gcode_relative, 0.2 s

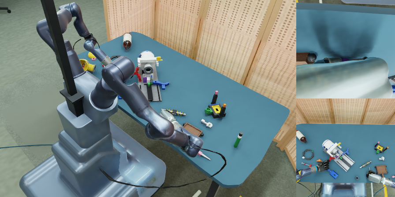R 289 -261 10, 47 5 -88, -9 100 1, 15, tips -9 94 114, -27 109 145, -30 77 98, -43 78 81, -58 81 72. L 389 144 73, 70 -70 10, 8 -6 -100, 19, tips -3 93 114, 15 111 146, 17 78 90, 32 83 76, 51 85 69. Camera -399 -758 994, 52 50 -69, 70 -71 1

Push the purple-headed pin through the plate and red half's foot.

T1 G91 G1 X0.0 Y0.0 Z0.0 A0.0 B0.0 C0.0 S0.0
T2 G91 G1 X-2.7 Y-3.4 Z-1.1 A0.3 B-1.3 C0.6 S0.0
